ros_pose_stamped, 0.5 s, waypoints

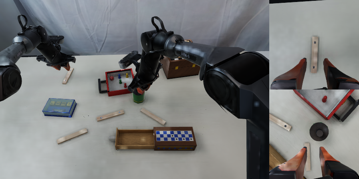R 382 -67 100, 9 12 -99, 74 -68 -1, 21. L 564 288 68, 33 -5 -94, -13 -99 1, 34. Camera -75 -37 592, 68 0 -73, -3 -100 -3
right_pose: {position: {x: 0.3823, y: -0.0673, z: 0.1005}, orientation: {x: -0.913, y: -0.400, z: -0.068, w: 0.037}}
right_gripper: {position: 0.0210}
left_pose: {position: {x: 0.5641, y: 0.2876, z: 0.0679}, orientation: {x: 0.983, y: -0.061, z: 0.170, w: 0.016}}
left_gripper: {position: 0.0343}

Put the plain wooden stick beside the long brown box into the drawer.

right_pose: {position: {x: 0.3208, y: -0.1047, z: 0.0683}, orientation: {x: -0.905, y: -0.426, z: 0.002, w: -0.001}}
right_gripper: {position: 0.0332}
left_pose: {position: {x: 0.5641, y: 0.2876, z: 0.0680}, orientation: {x: 0.983, y: -0.062, z: 0.170, w: 0.016}}
left_gripper: {position: 0.0339}
